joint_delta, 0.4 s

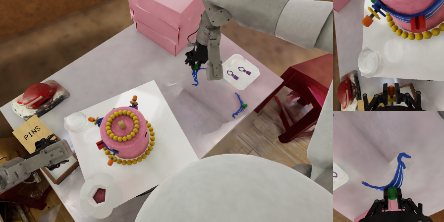R joints 118 43 -132 -78 5 -48 60, 487 -281 237, 5 7 -100, 26 96 8, 16. L joints -107 84 114 -116 -30 13 -44, 410 228 250, 40 -51 -76, -90 -4 -44, 13. Camera 108 37 897, 37 -19 -91, -47 -89 0

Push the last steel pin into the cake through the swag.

R503515508540750616610485 L418505428417437548392487
